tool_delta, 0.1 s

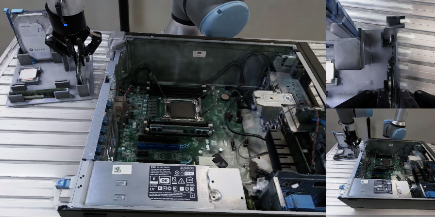R -197 426 563, -3 98 17, 99 0 16, 14. Camera 497, 4 73 69, 100 -5 0

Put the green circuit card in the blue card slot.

R502500487500500500487
